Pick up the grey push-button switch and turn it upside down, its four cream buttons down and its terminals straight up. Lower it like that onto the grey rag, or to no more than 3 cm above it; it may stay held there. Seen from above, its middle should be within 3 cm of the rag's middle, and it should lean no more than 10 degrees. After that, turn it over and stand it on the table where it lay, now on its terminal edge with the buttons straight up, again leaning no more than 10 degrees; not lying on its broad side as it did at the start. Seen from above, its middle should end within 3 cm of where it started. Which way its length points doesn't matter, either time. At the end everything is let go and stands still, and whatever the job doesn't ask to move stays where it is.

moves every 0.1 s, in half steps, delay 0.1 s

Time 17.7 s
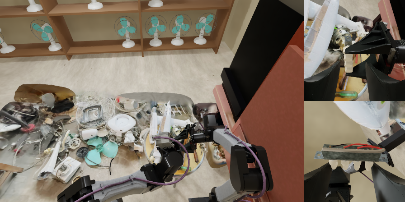C548 R529690342411544512533581452064 L526678339524523594589456488043

R506494511479512501490 L502510506
R506492511490508501490 L499506504
R505494509496506499490 L499506504
R505494509 L499506503
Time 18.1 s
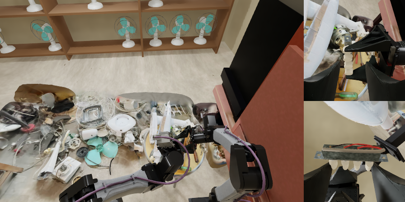C548 R529690342411544511530574440064 L527679339524523594589457488043

R505494509 L499506503
R505494509 L499506503
R504494507 L499506503
R506494506 L499506503
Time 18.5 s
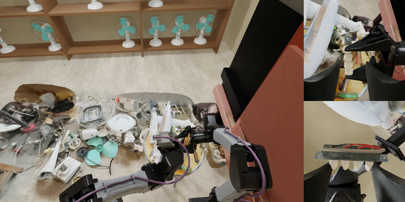C548 R529690343411544511529573438064 L527679339524523594589457488043

R506494506 L499506503
R504494507506502498490 L499506503
R505494509506502498490
R504494507506502498490
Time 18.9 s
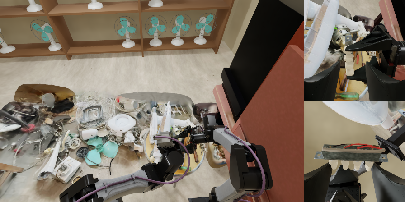C548 R529690342411545511529573438064 L527680340524524594590458488043

R504494507506502498490
R504494507506502498490
R506494506506502500490
R504494507508500499490
R504494507508500499490
R504494507508500499490
R504494507508500499490
R504494507508500499490
R504494507506500500490
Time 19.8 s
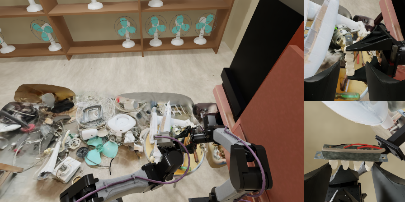C548 R529690343411545511529573438064 L527680340524524594590458487043

R504494505
R503496503
hold
hold
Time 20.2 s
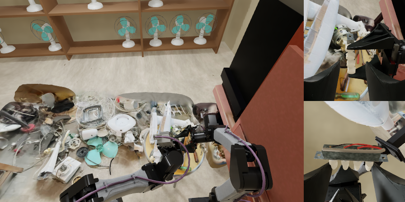C548 R530690343411545512529574439064 L527680340524524594590458487043

hold
hold
L504504505
L506508511499500496500
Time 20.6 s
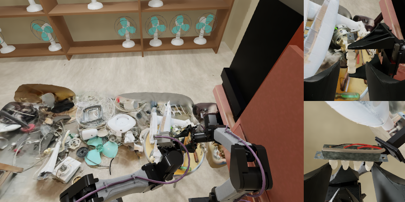C548 R530690344411545513529575440064 L527680340524524594590458487043

L510518518497498497500
L513522521
L516526522
L517522524
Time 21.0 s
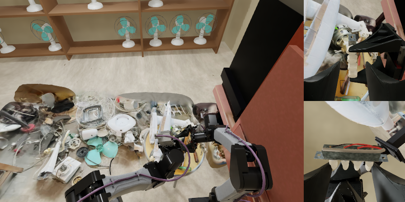C548 R530690344411545513529574440064 L528684344523524594590458489043

L512512517
L511514513
L513510513
L511512513
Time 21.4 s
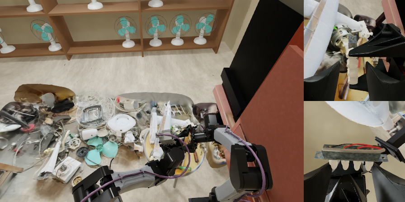C548 R530690344411545513529574440064 L529687346523524594590457489043

L509508508
L507504508
L509504508
L508508510
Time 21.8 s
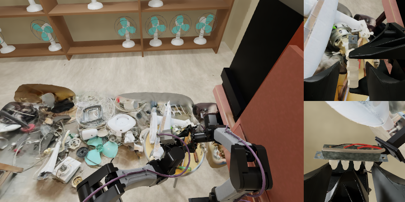C548 R530690344411545513529574440064 L530689348523525594589457489043

L509508508
L507506508
L506502506499500498494
L504498505499500498494
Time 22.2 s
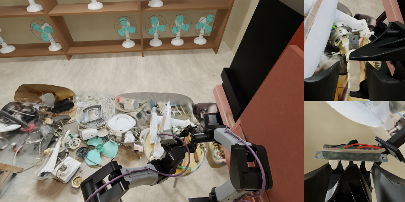C548 R530690343411544513529575440064 L531691349523525594590457489041

L505494502
L505492502
L505492502
L505492502
L505492502501500497495
L504492501501500497495
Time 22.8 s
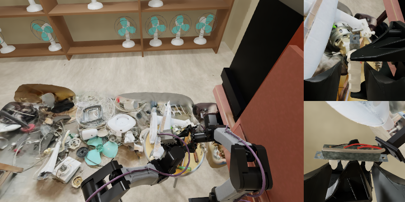C548 R530690343411544513529575440064 L531692349523525594590457489036

L505492502
L505492502
L504492501
L505492502
L505492502499500498468
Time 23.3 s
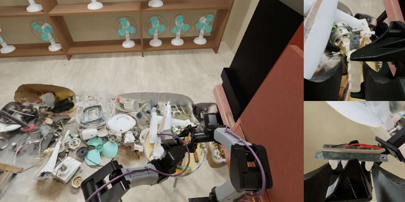C548 R530690343411544513529575440064 L531692349523525594590457489032

L505492502499500498468
L501496502500498500485
L501496502500498500485
L501496502500498500485
L501496502
L501496502
L499496503
L501496502
L501496502
L501496502
L499496503
L499496503
L501496502
L501496502
L501496502
L501496502
L501496502
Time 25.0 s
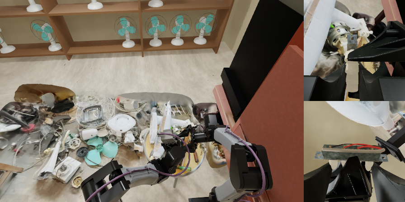C548 R530690343411544512529575440064 L532691349525525594589456489016

L501496502
L501496502
L499496503
L501496502
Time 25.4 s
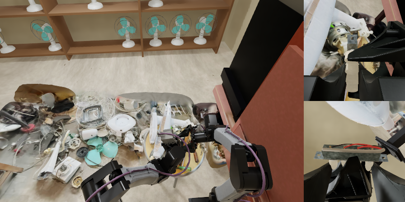C548 R530690344411544513529575440064 L532691349524526594589456489016

L501496502
L500496500
L500496500
L501496502
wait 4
R499500498499500498514
R499500498499500498507
R500500500499500498505
L502494499
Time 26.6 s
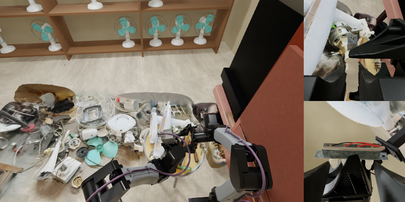C548 R530689344411544513529575440072 L532691349523526594590457490016

L504494499
L502494499
L502494499
R502500499502502499508 L504494499
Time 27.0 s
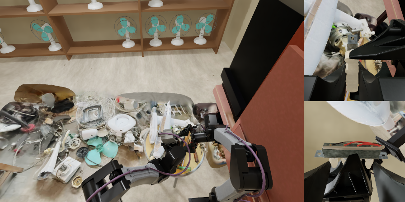C548 R530689344411544512529574440070 L531691349523526594590457490016

R506498500502502499508 L504494499
R530488496500500500508 L504494499
R553476494 L504494499
R571468503516498497500 L504494499
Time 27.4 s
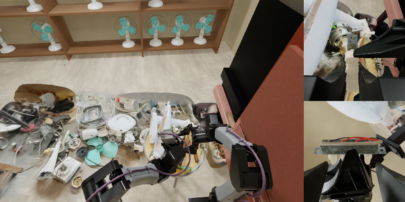C548 R533688342412545511528571435080 L531691349523526594590457490016

R576468506525494493500 L502494499
R553482505525494493500 L502494499
R546484510537492483500 L504496499
R545476508538490474500 L506498498497502499490
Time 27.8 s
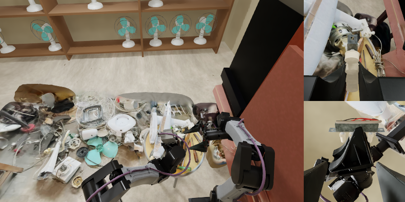C548 R543681343413547515529574439080 L531691349523526594590457490016

R554464511541492467500 L511506496487506506490
R559458511548492460500 L519514494479508512490
R560454507547494458500 L531518491470512512490
R560454507547494458500 L539522491465514510490
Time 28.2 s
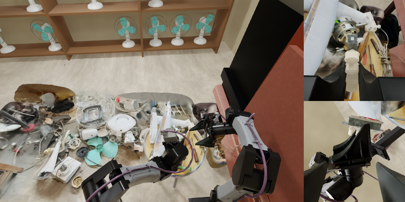C548 R551674345420556522542578454080 L532693348521536591594466491016

R560456507545494457500 L540528488462514511490
R560456507543494458500 L540532488459514510490
R561456506543494458500 L543532489459514510490
R561454506543494458500 L543532489459514510490
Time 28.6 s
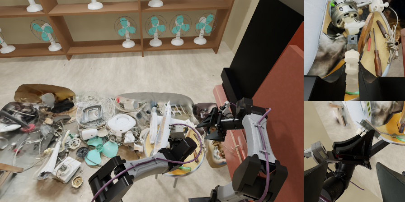C548 R560665347432564535559576473080 L536698346520557580597478491016

R561452506543494458505 L542534488458512512490
R560452507541494459505 L540534486458512512490
R559450505541494459500 L540536486458512512490
R559450505541494459500 L538536487456512513490
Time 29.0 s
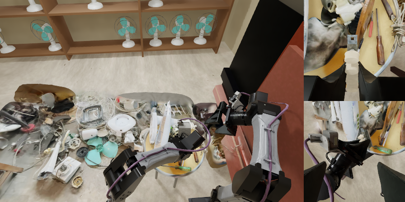C548 R569657349445568548573567490085 L541703345516576563599489489016

R558450503539494459500 L538538487456512515490
R556450504539494459500 L538538487456512515490
R544464504529494469500 L535544486462512513490
R530476502521496476500 L534548488466510512490
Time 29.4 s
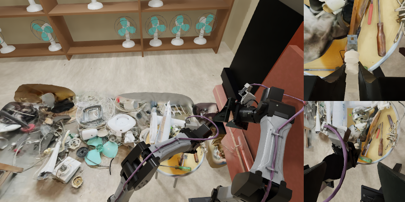C548 R578649350456566561585553504085 L546708343508590544599498485016

R518488502514498485500 L526554491477508506490
R513492502509498490500 L521554493485504501490
R508494499506500494500 L513548494491502499490
R506494500504500494500 L509534495493500498490
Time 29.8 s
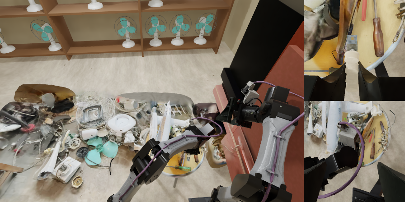C548 R580647351459566564588547508085 L550714342505594534598501482016

R504496501 L502534493494500500490
R504494501 L500536494494500500490
R504496499 L497540492494500502490
R504496499 L490546491492500503490
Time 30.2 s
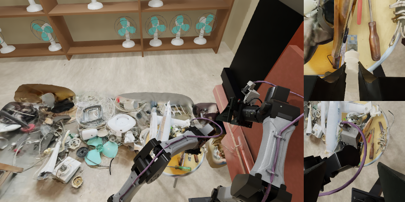C548 R580647351460566564588546508085 L552716343507593535598499481016

R504496499 L487548487491500505490
R504496499 L484546484491500505490
R504496499 L483544487491500505490
R504496499 L483544487491500505490
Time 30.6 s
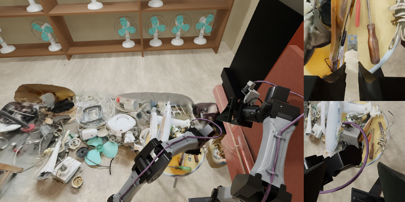C548 R580647351460566564589546508085 L552718344508593535598499481016

R504496499 L485540486491500505490
R502496499 L485538486491500505490
L483536487491500505490
L485534486491500505490
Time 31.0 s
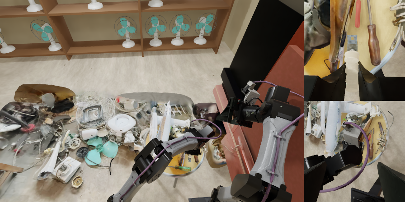C548 R581647351460566564589545509085 L552720344508593535598498481016

L483532487491500505490
L483532487491500505490
L483532487491500505490
L483532487491500505490
L485532486491500505490
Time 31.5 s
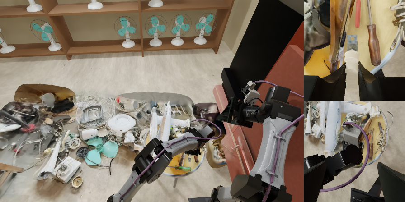C548 R580646350461566564589545509085 L552720343508593535598499481016

L488526489493500504490
L492516494
L494510496
L495508498
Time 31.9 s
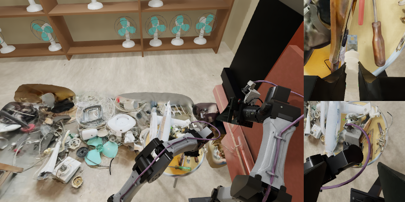C548 R581646351461565565589544509085 L551723342506594532598500481016

L495508498
L495508498
L495508498
L495506498
L497506497
L497506499
L497506499
L497506499
L495506498
L496506499
L497506497
L497506499
L497512497
L499518496
L497518497
L496522495
L498522494
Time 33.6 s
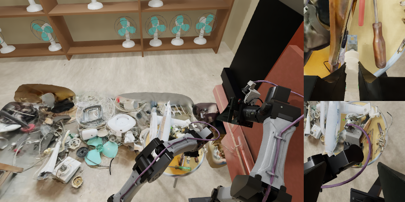C548 R581646351461565565589544509085 L551724342507594532598500481016

L498522494
L498524494
L498524494
L498522494
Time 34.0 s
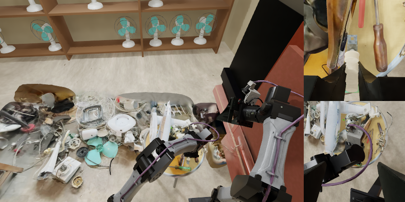C548 R581646351461565565589544509085 L551727343507594532598500481016

L497522492
L497522492
L497524492
L497524492
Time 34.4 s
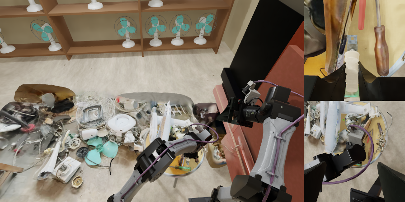C548 R581646351461565565589544509085 L551729343507594532598500481016

L497524492
L497526492
L500500500500500500490
L500500500
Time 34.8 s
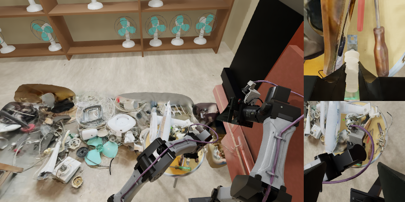C548 R581646351461565565589544509085 L551730343507594533598499480016

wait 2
L500500500500500500514
L500500500500500500508
L500502500500500500506
hold
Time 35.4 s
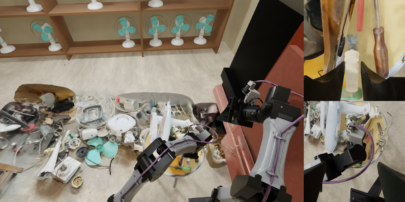C548 R581646351461565565589544509085 L552730343508594533598499480024

hold
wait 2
L500502500500500500506
L500500500500500500506
hold
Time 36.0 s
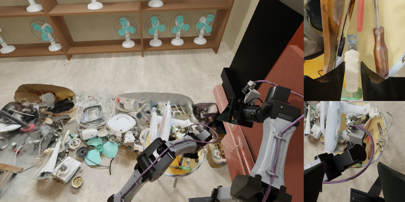C548 R581646351461565565589544509085 L552730343508594533598499480027

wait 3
L500492500
L503484501
L505466502
L508448506
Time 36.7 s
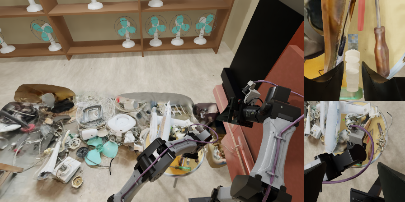C548 R581646351461565565589544509085 L551730342506595532598500480029

L517428511502500495508
L517414513504500494508
L517398511506500492517
L517386513506500492513
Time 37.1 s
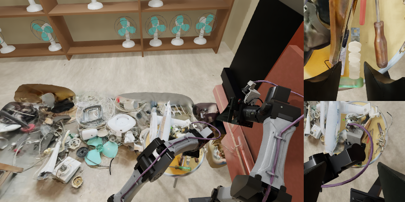C548 R581646351461565565589544509085 L551722342503595530598503480042

L517394511507500489513
L520404514508500487506
L511430509507500489500
L511440507507500489500
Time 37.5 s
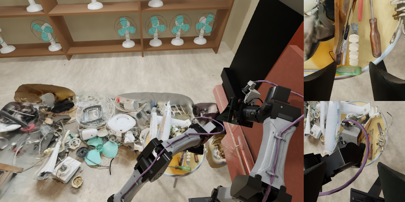C548 R581646351461565565589544509085 L552714343503595530598503480055

L508450506508500491500
L508450506506500492500
L508450506506500492500
L511452507507500489500
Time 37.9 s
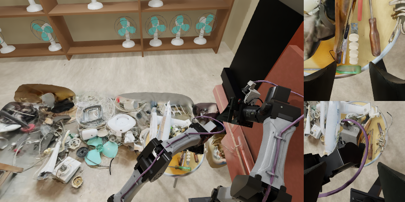C548 R581646351461565565589544509085 L552713343503595530598503480055

L508456506508500491500
L508458506506500492500
L508456506506500492500
L508456506506500492500
L508456506506500492500
L508458506506500492500
L508458504506500492500
L506462504506500492500
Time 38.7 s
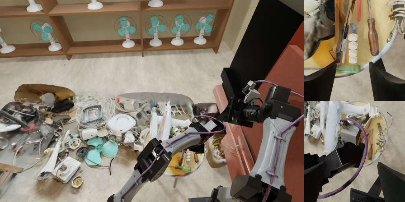C548 R581646351461565565589544509085 L552712343504595530598502480055

L506464504506500492500
L506464504506500492500
L505464502506500492500
L505464502506500492500
L505464502506500492500
L505464502506500492500
L505464502506500492500
L503470503504500494500
L503486501
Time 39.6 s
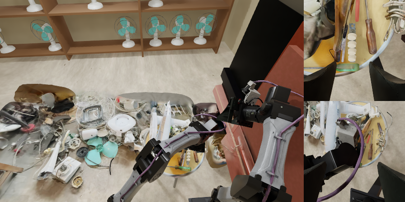C548 R581646351461565565589544509085 L553708344507594532598500480055

hold
hold
hold
hold
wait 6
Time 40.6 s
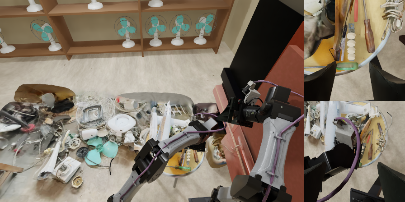C548 R581646351461565565589544509085 L553707344508594533598499480055

L500504500
L497506499
L497506499
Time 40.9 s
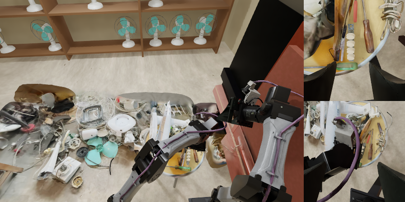C548 R581646351461565565589544509085 L553706344508594533598498480055

done
